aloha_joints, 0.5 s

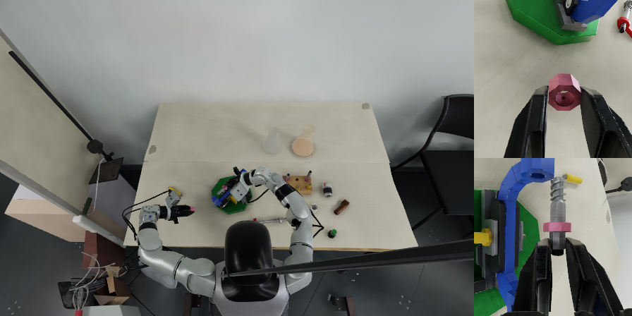R joints -87 -31 62 43 7 -31 54, 353 67 137, 10 77 -63, 47 52 71, 12. L joints -62 78 -88 38 -85 -3 -71, 285 228 56, 21 -83 -52, -80 -45 40, 24. Camera -96 17 1053, 53 1 -85, -3 -100 -3
[-1.077, 1.365, -1.535, 0.656, -1.479, -0.053, -1.247, 0.29, -1.525, -0.533, 1.084, 0.756, 0.119, -0.540, 0.946, 0.14]

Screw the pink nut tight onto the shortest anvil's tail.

[-0.884, 1.527, -1.475, 0.290, -1.864, -0.065, -1.058, 0.00, -1.526, -0.524, 1.085, 0.764, 0.131, -0.545, 0.942, 0.00]
